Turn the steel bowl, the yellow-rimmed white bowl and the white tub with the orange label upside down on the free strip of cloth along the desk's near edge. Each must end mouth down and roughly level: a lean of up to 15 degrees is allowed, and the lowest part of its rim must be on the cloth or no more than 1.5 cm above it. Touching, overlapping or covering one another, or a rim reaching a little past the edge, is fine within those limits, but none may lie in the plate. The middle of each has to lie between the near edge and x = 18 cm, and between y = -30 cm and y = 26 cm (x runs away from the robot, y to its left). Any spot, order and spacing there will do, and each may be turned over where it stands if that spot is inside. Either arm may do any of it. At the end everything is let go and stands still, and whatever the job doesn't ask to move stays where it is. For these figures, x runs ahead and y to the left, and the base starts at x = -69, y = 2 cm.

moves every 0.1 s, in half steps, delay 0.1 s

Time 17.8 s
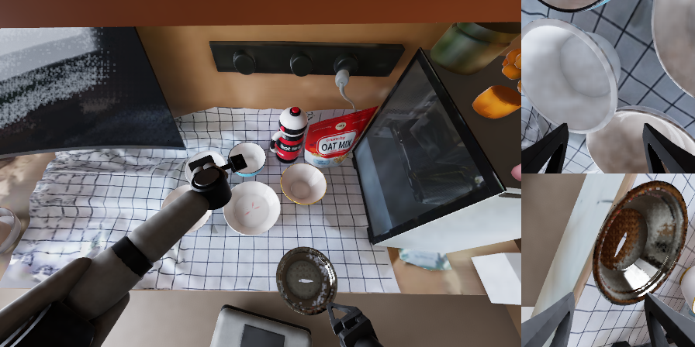C561 R542650237472584547459445573057e598569146 L459645324482593533543537418060e438573235

R497492505 L507496503
R497492503 L507496503
R497492503 L507496503
R497492503 L506496501
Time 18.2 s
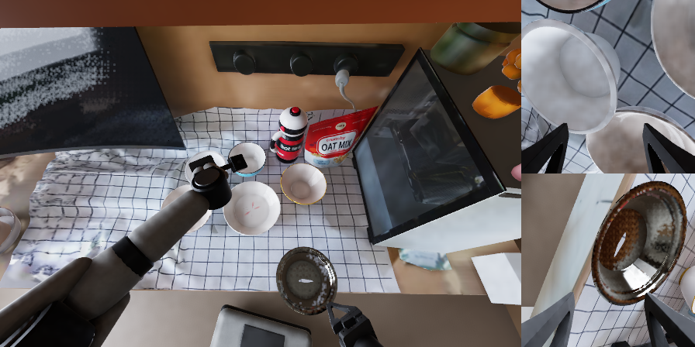C561 R542650237472584547459445573057e598569146 L459645324482593533543537418060e438573235

R497492505 L504496501
R497490505 L502496501
R499490504 L502496501
R499492504 L502496501
R497492503 L502496501
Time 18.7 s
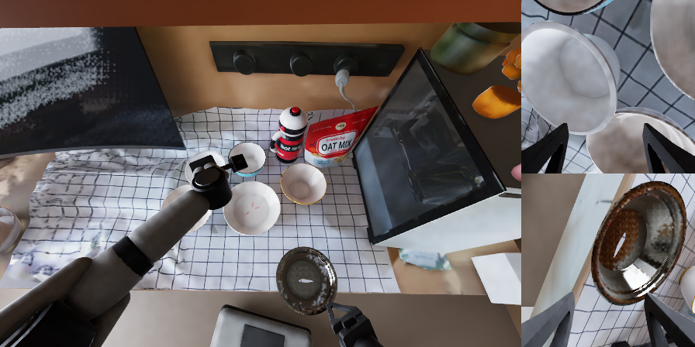C561 R542650237473584547459445573057e598569146 L459645324483593533542537417060e438573235

R497492503 L502496501
R497492505 L502496500
R497492505
R497492505
R497492503
R497492503
R499492502
R497492505
R497492505
R497492503
R497492503
R499492502
R493500506 L499506504
R488506511502498501500 L494512508
R485522514 L490524511
R484534512 L489532513
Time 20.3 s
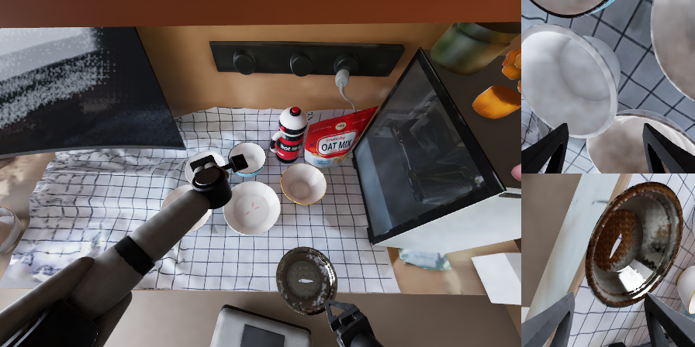C561 R541651239472583548459444572057e596572145 L459647325483593533542537417060e439573235

R484538512e476542504 L493542512
R484538512e480534509 L498544509
R494530518 L502538508
R496518528508500500500 L504534507
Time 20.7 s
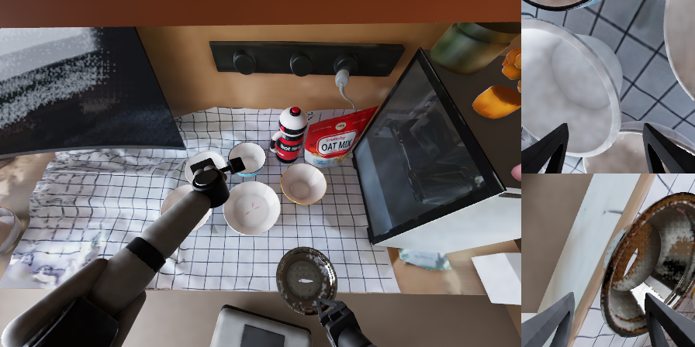C561 R539660239472584546459446573057e592581145 L457655327483593532542537417060e444575236

R491514512 L501522506
R489508507 L501514504
R493500506503498503460 L501504504502500500460
R495498503501498504460e504494507 L499500504502500500460
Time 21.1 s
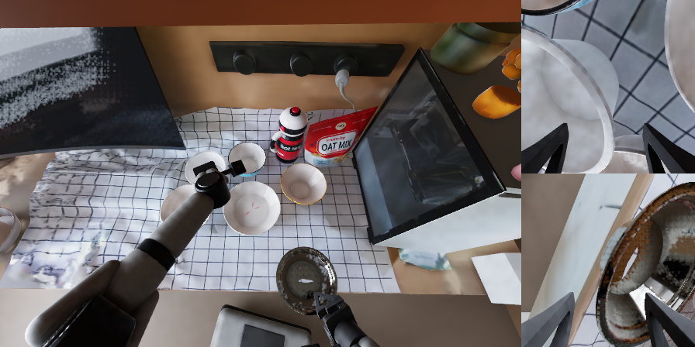C561 R538664242473583548459445572051e589585146 L457659327483593532542536417053e448576236

R497494503502500501460e506490509 L499498502502500500460
R499492506502500501477 L499498502502500501473
R503492505 L497500503502500501491
R502496501 L496500501502500501493
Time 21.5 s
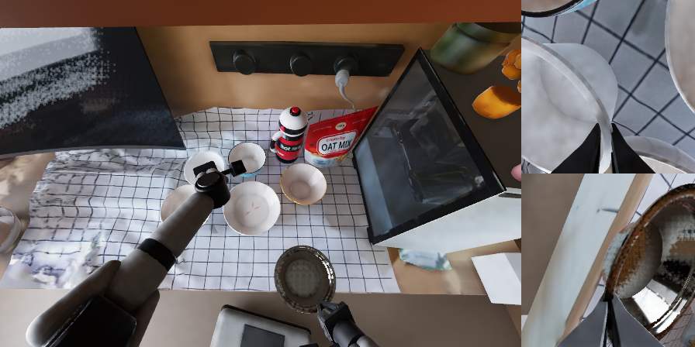C561 R538663242472583548459444572003e589585147 L457659328484593533542536417008e449576236

L498500500502500501493
L496500501502498500493
R502490501 L498488500
R502480501 L496478499
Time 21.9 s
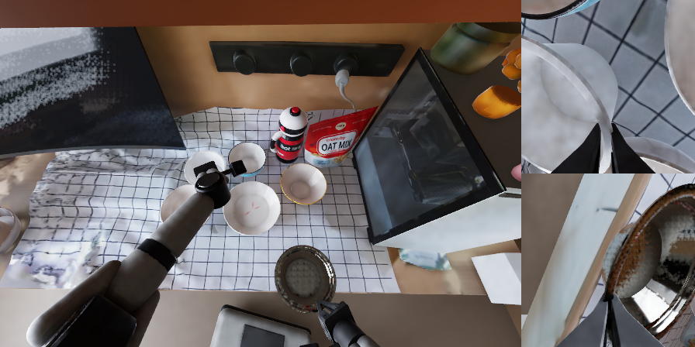C561 R538663242472583548459444572002e590584147 L458659328484593533542537417008e448576236

R501456506 L492446500
R501434512 L485424497
R503422520 L484404504
R509424520 L485400508
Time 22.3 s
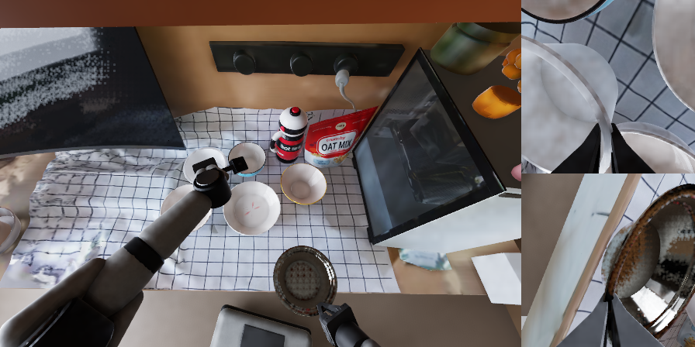C561 R536656241470583547459444572002e593580148 L459649326485593533542536417008e442574236

R513448520e521456518 L487440505
R510472516e511474514 L486478503
R502488508 L489500498
R499494504 L489504496
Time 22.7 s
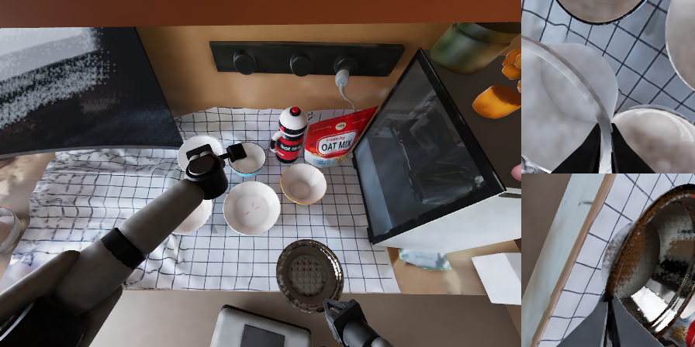C561 R538649244472583548458445572002e596573150 L459638328485592535542538417008e437569236

R499496502 L491502498
R499496502 L493502497
R499496502 L491502498
R499496502 L493502497
R499496502 L493502497
R499496504 L491502498
R499496502 L491502498
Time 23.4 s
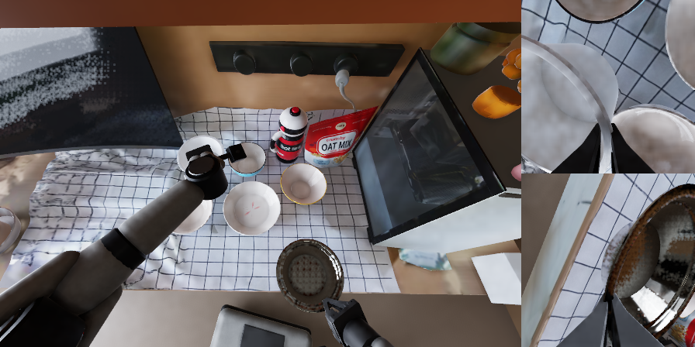C561 R538648244472583548458444571002e596573150 L459638328485593535542538417008e437569236

R500496502 L493502497
R499496502 L491502498
R498496500 L491502498
R498496500 L491502498
R499496502 L493502497
R499496502 L491502498
R498496500 L493500497
R498496500 L493500497
R499496502 L494500499
R499496502 L494502499
R498496500 L496500499
R498496500
R499496502
R499496502 L496500499
R500496500499502504499 L497498495503500497493
R500494500496502509499 L498496490506502492493
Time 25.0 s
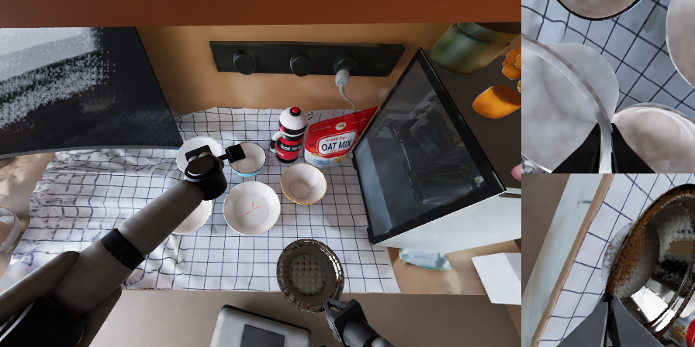C561 R538649244471583548459444572002e596573150 L459639327485593534542537417007e436570235

R507492503489504521499 L497494480514504482493
R512490505485504530499 L494490475520504473493
R523482517489506531499e511468522 L488496466522504470493
R521480518489508533499e509472522 L487504462520506471493
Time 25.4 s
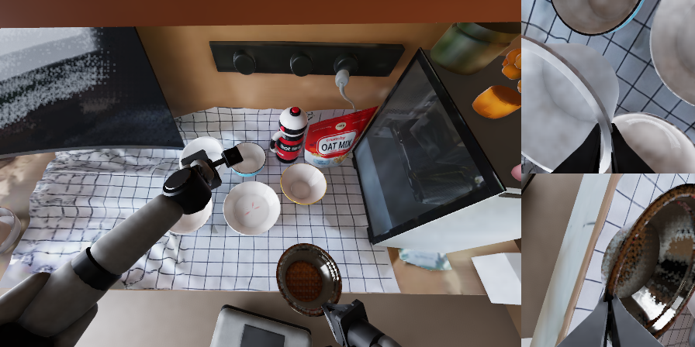C561 R538649242458581540472446579002e597571151 L460636323501590544546539420007e425575228

R515484511487506534499 L495504460517506469493
R507486504486506536499 L497500462519506469493
R506486507488506536499 L497498462519504469493
R510480514490506535499 L501502459517504467493
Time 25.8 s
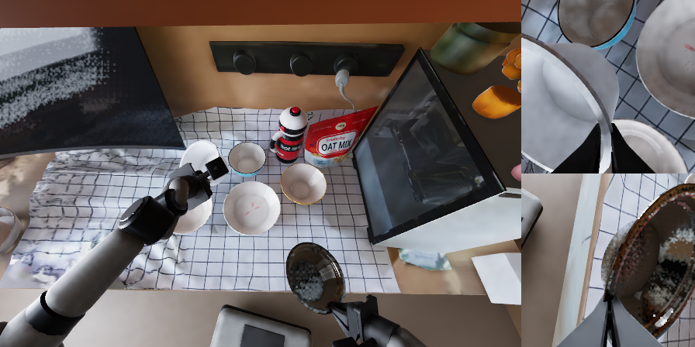C561 R540649242440573534490451586002e598569154 L460635317523580555551538423007e413585214

R514478517490506535499 L502502458515504466493
R514480515488506536499 L501500461517504467493
R513482513488506536499 L503498460516504465493
R511480514490506537499 L503498460515502466493
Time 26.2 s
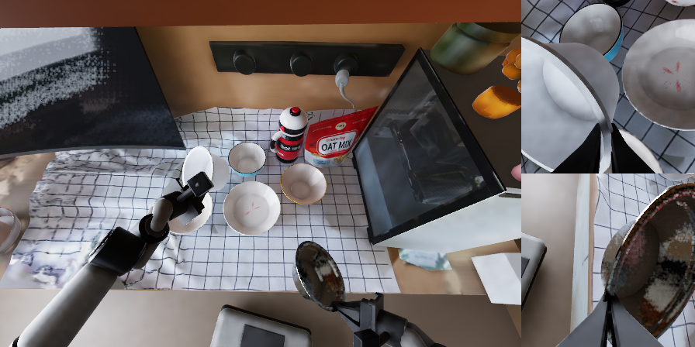C561 R542647242425558531507460591002e596573155 L461634310543565563558534426007e408592199

R511478514492506537499 L503496460514502464493
R513480511492508537499 L505492462514502464493
R512482509490508537499 L506494457514502462493
R514484507490506537499 L507496453511502460493
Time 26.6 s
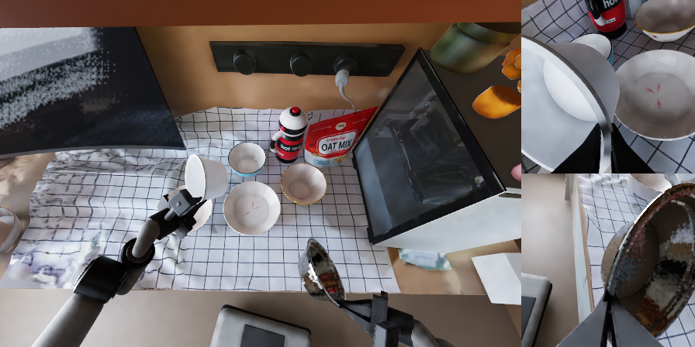C561 R544645243414540532522472593002e594578156 L461632302558546567563527427007e408598185

R512484505493506539499 L506500449509502461493
R512484505493508539499 L505500450509500461493
R513484503493508539499 L500502447509500461493
R515484503493506539499 L499504445507500461493
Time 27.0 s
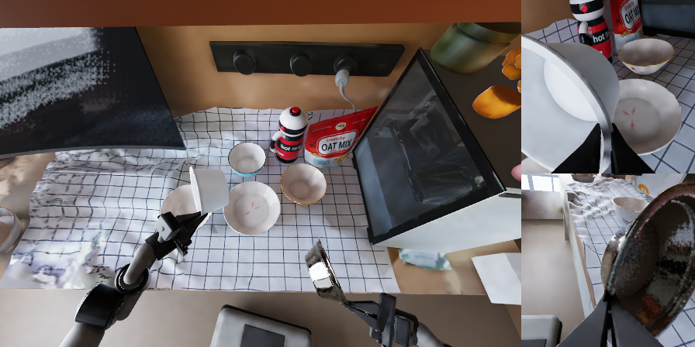C561 R546644243408518534533488594002e590585157 L464631292569523568567515427007e412604173

R517484502495508538499 L499506443507500461493
R517482502495508538499 L500504438507500461493
R518484500494508536499 L501506436505500460493
R518488500492508537499 L503510434505500460493
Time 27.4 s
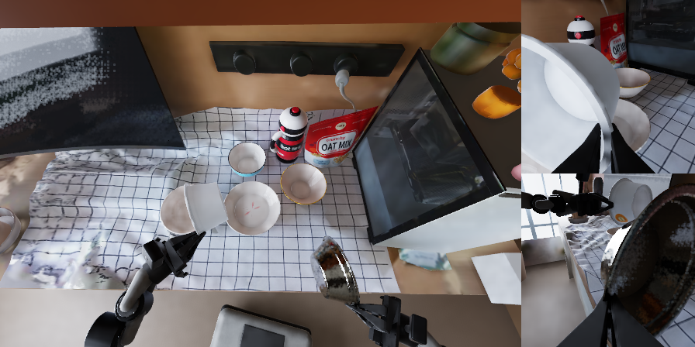C561 R548642243408495539539504592002e586591157 L464632280574500568568501426007e418607163

R520488499493508539499 L502510432503500460493
R518488498495508538499 L500510432503500460493
R520488497495508538499 L501508434503500460493
R520488497495508538499 L501508434501500461493
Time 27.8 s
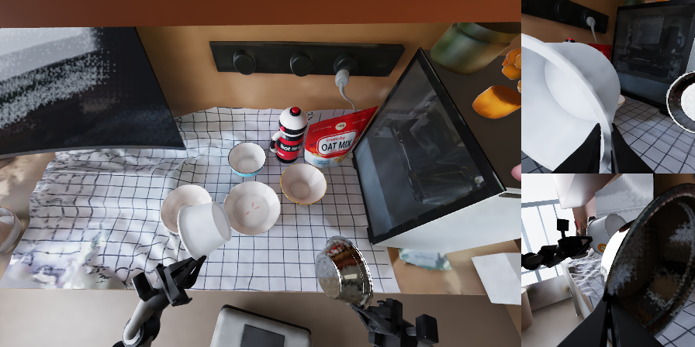C561 R551641242415473545540522589002e581596156 L465633267572477566564484425007e424609154

R520490497495508540499 L502508438501502461493
R520492499497508540499 L500510440501502461493e517498477
R518496500497510540499 L498512449499500461493e513500487
R518498500497510538499 L500510455499500461493
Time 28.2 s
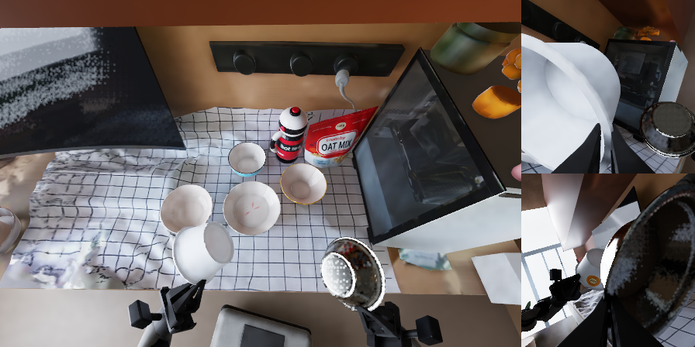C561 R555641242428454552537538585002e577600155 L466635254564458564555467423007e429610149

R516504500497508540499 L500512465497502462493
R519508502497508540499 L501514471497502462493
R518512506499510539499 L500518482497502462493
R516516507499510539499 L501518487495502460493e508520506
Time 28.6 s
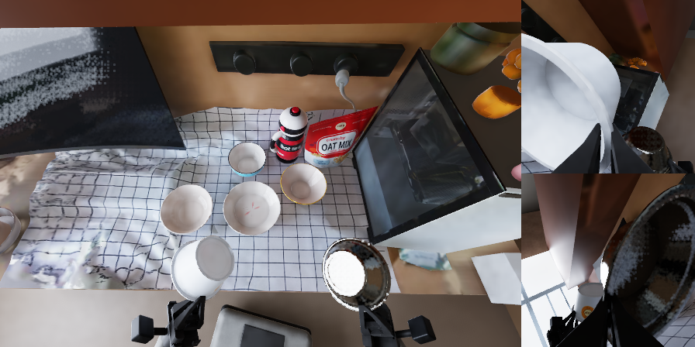C561 R557643243446439558529552581002e570606155 L466638247552443564543453423007e432611147

R514528505499508539499e435568485 L501524498495502460493e500532510
R507532504501510541499e422562494 L503528503495506462493
R499538504501508541499 L498530511496506464493
R508540506501510541499 L499530513495504462493
